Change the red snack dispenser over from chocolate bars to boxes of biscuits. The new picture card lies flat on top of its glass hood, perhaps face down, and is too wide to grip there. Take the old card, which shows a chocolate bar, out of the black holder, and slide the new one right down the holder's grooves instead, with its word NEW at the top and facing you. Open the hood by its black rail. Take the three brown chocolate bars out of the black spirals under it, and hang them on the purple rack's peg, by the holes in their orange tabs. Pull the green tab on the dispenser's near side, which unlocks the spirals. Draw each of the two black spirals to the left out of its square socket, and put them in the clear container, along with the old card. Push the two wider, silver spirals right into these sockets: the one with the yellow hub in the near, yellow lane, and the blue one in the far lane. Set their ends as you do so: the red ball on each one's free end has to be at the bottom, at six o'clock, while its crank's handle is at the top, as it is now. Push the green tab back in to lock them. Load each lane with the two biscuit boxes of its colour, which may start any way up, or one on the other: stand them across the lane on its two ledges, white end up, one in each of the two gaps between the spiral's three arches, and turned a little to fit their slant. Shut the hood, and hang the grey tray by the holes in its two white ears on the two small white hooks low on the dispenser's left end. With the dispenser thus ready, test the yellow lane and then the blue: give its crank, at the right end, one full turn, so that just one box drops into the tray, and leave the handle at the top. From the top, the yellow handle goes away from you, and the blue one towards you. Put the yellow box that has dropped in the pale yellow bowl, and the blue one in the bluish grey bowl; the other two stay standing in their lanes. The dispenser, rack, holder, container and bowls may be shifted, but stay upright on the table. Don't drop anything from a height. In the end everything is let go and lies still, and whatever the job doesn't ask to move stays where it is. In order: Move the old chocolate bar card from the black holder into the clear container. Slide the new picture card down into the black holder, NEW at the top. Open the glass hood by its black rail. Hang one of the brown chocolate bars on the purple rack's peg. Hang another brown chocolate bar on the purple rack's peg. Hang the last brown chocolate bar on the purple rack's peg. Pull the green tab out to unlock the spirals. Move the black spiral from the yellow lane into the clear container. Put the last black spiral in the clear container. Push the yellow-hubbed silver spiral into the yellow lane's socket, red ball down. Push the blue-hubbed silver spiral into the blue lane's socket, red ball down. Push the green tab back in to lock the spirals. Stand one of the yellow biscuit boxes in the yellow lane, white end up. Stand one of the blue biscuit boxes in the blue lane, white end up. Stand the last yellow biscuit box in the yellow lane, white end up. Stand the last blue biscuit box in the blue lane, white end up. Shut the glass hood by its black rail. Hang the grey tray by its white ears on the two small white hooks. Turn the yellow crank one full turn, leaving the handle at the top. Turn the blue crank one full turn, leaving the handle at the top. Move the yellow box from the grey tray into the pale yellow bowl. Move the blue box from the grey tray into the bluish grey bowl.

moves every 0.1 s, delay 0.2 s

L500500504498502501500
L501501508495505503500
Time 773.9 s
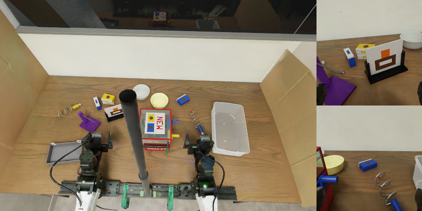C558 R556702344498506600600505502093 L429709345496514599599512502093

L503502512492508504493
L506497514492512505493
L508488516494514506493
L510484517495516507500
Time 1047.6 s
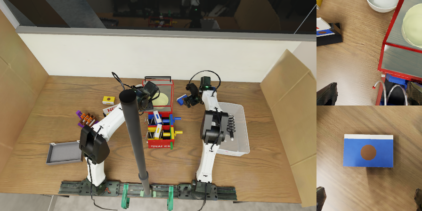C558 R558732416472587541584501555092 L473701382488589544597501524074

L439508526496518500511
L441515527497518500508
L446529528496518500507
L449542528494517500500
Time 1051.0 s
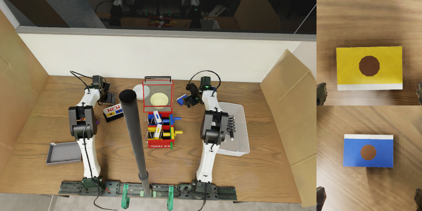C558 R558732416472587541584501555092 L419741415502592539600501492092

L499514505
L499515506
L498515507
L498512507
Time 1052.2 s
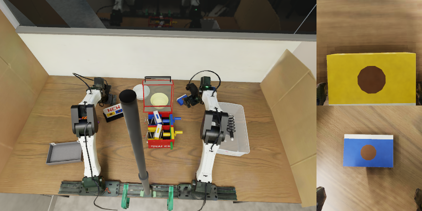C558 R558732416472587541584501555092 L419747416502593537600501492092

hold
hold
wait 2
L500500500500499500460
L500500500500499500460
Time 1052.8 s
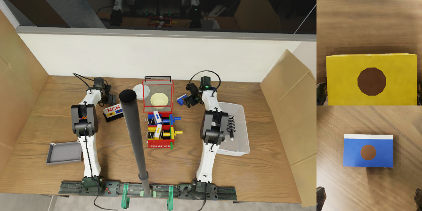C558 R558732416472587541584501555092 L419747417502593537600501492092

L500500500500499500460
L500500500500499500460
L500500500500499500460
L500490500
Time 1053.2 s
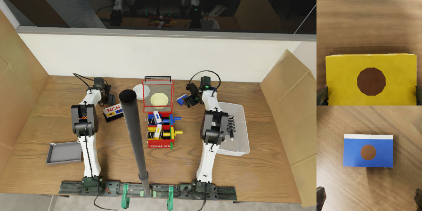C558 R558732416472587541584501555092 L419747417502593537600501492076

L500480500
L499469500
L499459502
L496457498499497498490
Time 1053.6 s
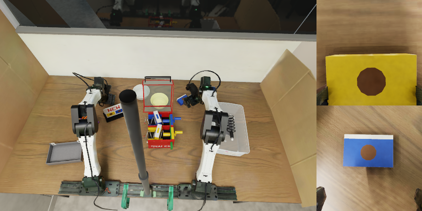C558 R558732416472587541584501555092 L419745416503594535600500492076

L492455494497494497490
L489454488495490495490
L488458482492488493490
L493462476490486491490
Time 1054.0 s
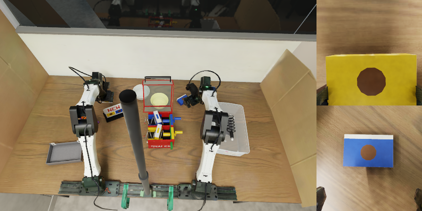C558 R558732416472587541584501555092 L418734412503596527600498497076

L498466476489486490490
L504472476490487490490
L507476480492487490490
L510476490496487491490
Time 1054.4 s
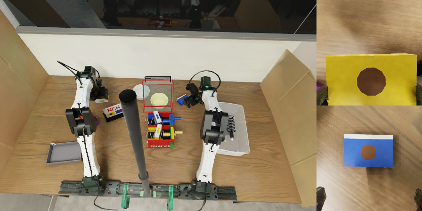C558 R558732416472587541584501555092 L416722402507599512599491512076

L511475500500487491490
L513475507504486491490
L515476508506486490490
L523477501503486488490
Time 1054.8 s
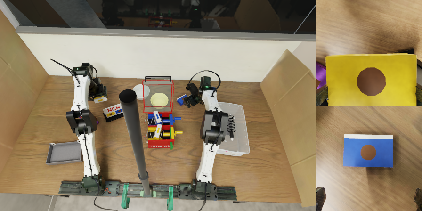C558 R558732416472587541584501555092 L418714401512599511596485524076

L529477493501487486490
L538474481497486484490
L549472469493487482490
L557469461491487480490
